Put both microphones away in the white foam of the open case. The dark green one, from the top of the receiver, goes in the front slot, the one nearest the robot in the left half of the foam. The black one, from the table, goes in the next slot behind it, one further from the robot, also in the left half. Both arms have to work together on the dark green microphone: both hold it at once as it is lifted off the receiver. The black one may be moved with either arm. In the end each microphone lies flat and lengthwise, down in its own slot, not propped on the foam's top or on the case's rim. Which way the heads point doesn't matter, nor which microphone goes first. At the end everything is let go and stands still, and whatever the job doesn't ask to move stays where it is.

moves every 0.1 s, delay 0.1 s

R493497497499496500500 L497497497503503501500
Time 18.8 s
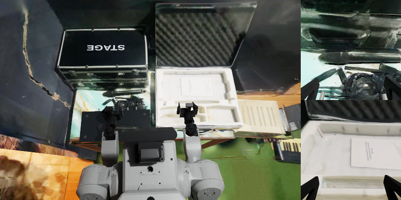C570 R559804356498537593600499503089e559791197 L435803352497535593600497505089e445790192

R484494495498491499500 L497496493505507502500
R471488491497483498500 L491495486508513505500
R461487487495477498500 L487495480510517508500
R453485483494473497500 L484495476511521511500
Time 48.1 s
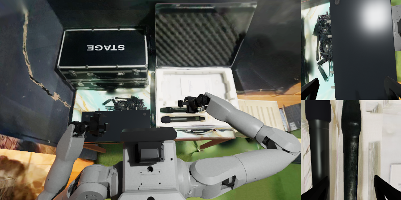C570 R561803347463592509498490599066e652721270 L429783315544585527496532405089e372762200

R514492497500501499505
R503497498
hold
hold
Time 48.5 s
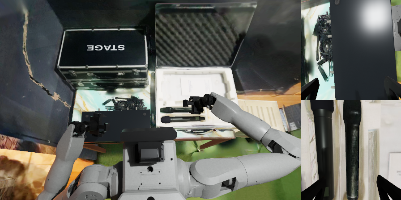C570 R564801346464593509499490600070e654717266 L429783315544585527496532405089e372762200

hold
hold
hold
hold
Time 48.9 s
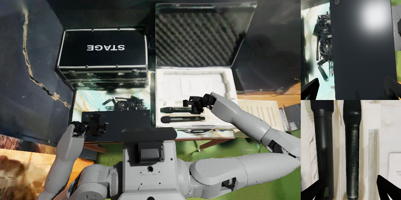C570 R564801346464593509499490600070e654717266 L429783315544585527496532405089e372762200

hold
hold
hold
hold
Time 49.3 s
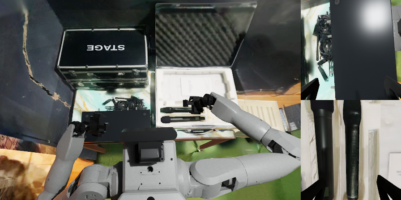C570 R564801346464593509499490600070e654717266 L429783315544585527496532405089e372762200

hold
hold
hold
hold
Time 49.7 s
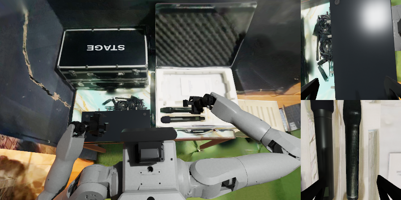C570 R564801346464593509499490600070e654717266 L429783315544585527496532405089e372762200

done
